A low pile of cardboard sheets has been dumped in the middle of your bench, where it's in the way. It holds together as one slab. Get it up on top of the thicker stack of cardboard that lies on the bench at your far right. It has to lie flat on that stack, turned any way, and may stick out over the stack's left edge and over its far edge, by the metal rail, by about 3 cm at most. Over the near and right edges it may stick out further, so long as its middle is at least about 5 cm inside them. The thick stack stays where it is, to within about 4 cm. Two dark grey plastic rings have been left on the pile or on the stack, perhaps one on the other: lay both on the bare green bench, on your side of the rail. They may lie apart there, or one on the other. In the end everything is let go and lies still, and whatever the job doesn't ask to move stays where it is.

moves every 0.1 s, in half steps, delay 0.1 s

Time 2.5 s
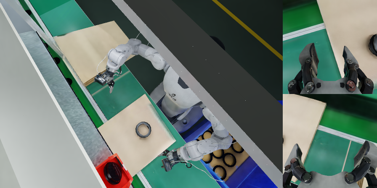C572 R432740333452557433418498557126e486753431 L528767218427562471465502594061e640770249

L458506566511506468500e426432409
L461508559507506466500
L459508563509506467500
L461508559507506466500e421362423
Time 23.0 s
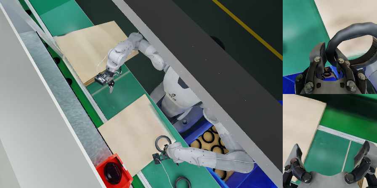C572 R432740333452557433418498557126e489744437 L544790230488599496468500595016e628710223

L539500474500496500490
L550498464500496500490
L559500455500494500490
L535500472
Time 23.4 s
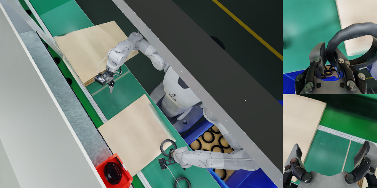C572 R432740333452557433418498557126e489744437 L554790223488599496465500594016e639712226

L537500473500496500490
L550498464
L561500456500494500490
Re502490505 L536500471
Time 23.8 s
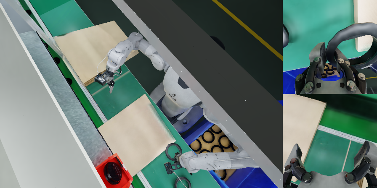C572 R432740333452557433418498557126e489744437 L563790216488599495464500593016e647714229

Re502488505 L536500471
L549498461500496500490
L560500453500492500490
L536500471
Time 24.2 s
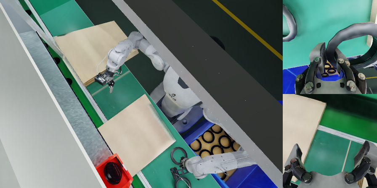C572 R432740333452557433418498557126e489743438 L572790209489599495461500592016e655716234

L537498469
L549498461499496502490
L561498451499492502490
L538498471
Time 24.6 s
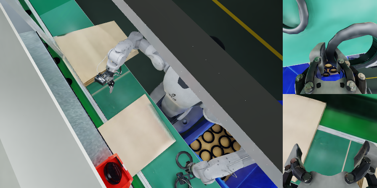C572 R432740333452557433418498557126e489743438 L580791204489599495459500591016e660718237

L537498469
L547500461500496500490e515490516
L561502451500492500490e518488517
L541502470
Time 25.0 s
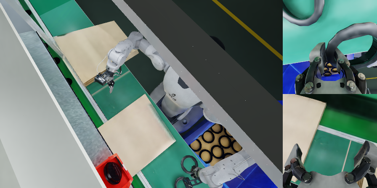C572 R432740333452557433418498557126e489743438 L590791195488599495457500590016e664718241

L527526480
L525550481
L527548486501498498490
L515552496
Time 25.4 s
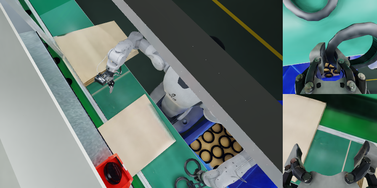C572 R432740333452557433418498557126e489743438 L596797191488599494455500589016e665717242

L502562501
L505560504
L505546503
L502524501501498498535
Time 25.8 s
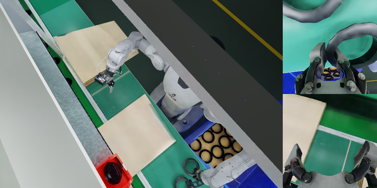C572 R432740333452557433418498557126e489743438 L597807190488599494455500589016e663717240

L502508501501498498535
L500500500500500500529
L502500501500500500510
hold
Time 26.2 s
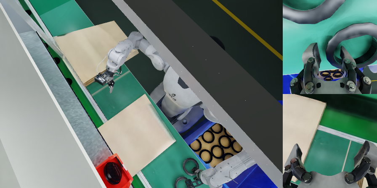C572 R432740333452557433418498557126e489743438 L597809190488599494454500589049e662717240

hold
hold
hold
R498516490499502493460 L500478500
R498532481500502487460 L500456500
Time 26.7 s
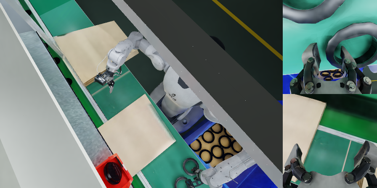C572 R432740333453557433418499557121e489741438 L597809191489599494454500589050e663717240

R496552476501504478460e499422511 L488434503501504503460
R492556474502504477460 L481428508504506506460
R491560478504504478460 L477430507503506508462
R491564476504506478460 L463454522506510510481e496488498
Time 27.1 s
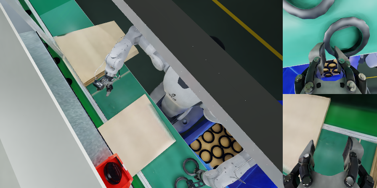C572 R432748327460562433420512559062e488727438 L596797192488599498456497590012e664717242

R493566472503506475460e484420468 L448474540512516512500e489488490
R494562475503504475460 L450488545515518511500
R492562474502504477474 L449494542515516511500
R492564470501504474492 L446498545516518512500
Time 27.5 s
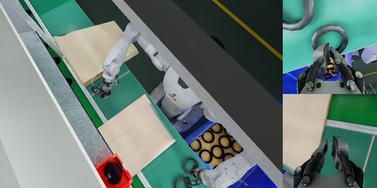C572 R432760321469569434425526561004e485713433 L587792200480598508466486593000e663716240

R493560472502504477500 L449500542515518511500
R493560472502504477500 L451502543515516511500
R495562469500504476500 L448502549516516512500
R493560472501504478500 L453502544515516510500
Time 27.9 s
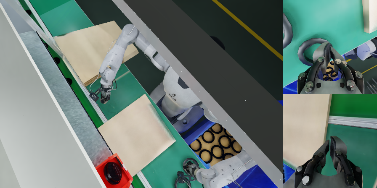C572 R431771314480573435433539563000e480708423 L576791209473594521480473594000e659716237

R494562471500504476500 L451502543515516510500
R494564466499504473500 L447502546516518512500
R494562471501504478500 L453502544515518511500
R499564473501504483500 L455516543511514510500
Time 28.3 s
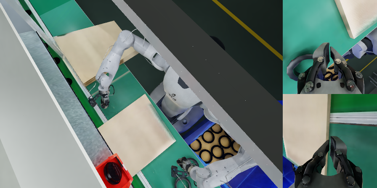C572 R430783308491575435443550565000e474709412 L566791219469588535494461592000e653717233

R502566472501502485500 L453528544511512510500
R503566475501502485500 L459532545513512506500
R501544485500502491500 L476522528509508504500
R503534488 L485526517
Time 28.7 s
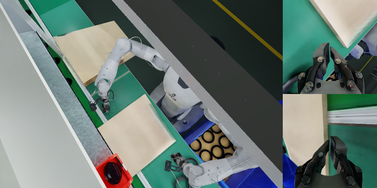C572 R431795302498576435450556566000e470712403 L557795227466583545504454589000e647718229

R504532486 L490534513
R508532488 L493534514
R506526492501500498500 L495528511e491518496
R503520493 L494522508e493518497
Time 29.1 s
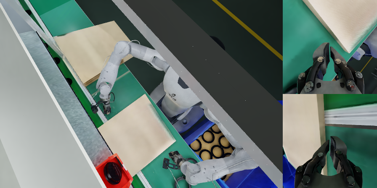C572 R432801300499576435450556566000e468715399 L555801230466582546506453588000e645719228

R501516494 L494516508
R502512496 L493512506
R502510496 L494512504
R503510495 L496512505
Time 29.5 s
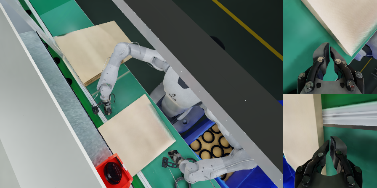C572 R433804299499576435451556566000e468716398 L554804231466582546505453588000e644722227

R501512494 L497514505500502500500
R500510496499500497500 L497512505
R498504499e500492487 L498506504
Re500490491
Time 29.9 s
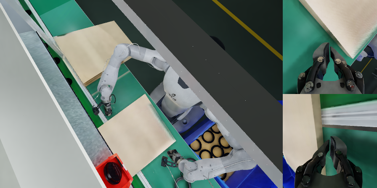C572 R433806298500576435451557566000e468717396 L553806232467582546506453588000e643722227

R496500503
R496500503
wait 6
R503498493 L496500505
R509498486 L491500509
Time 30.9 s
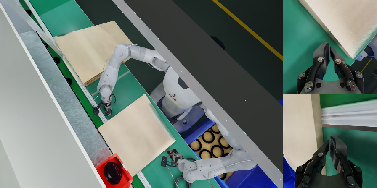C572 R433806298500576435451557566000e468716395 L553807232467582546506453588000e642722227

R516500481 L490500513
R518500480 L491500514
R510502485500498500500 L497500516
R501502489501496503500 L502500519502502501500
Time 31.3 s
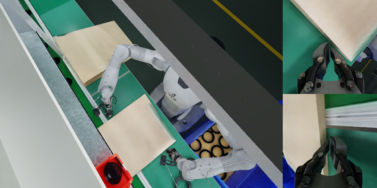C572 R435806296499576435451557566000e467715394 L552807234467582546506453588000e642723226

R494500490500496504500e500490478 L507500523502504501500
R490500489500496504500e500490476 L509500528504506502500
R485500489500494504500 L511500538504508502500
R484500486500494504500 L512500545504508500500
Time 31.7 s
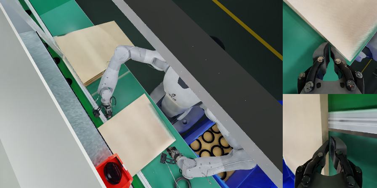C572 R433806293499575434447556564000e467714390 L552806237466582547509453588000e643722227

R485502484499494506500 L513500553504510500500
R485500480499492506500 L512500554505510503500
R485500480501492507500 L513502557505510503500
R486500478501492507500e502498463 L515502558506510501500
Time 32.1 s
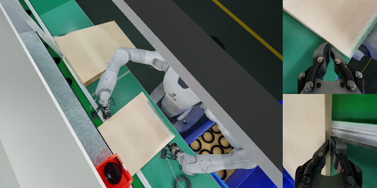C572 R430806290499575434442553562000e467715386 L553806245467580550514452587000e645722228

R490500475499490506500e503498461 L511502561506510501500
R500500500500500500500 L500500500500500500500
R500500500500500500500 L500500500500500500500
R508502506 L498502481
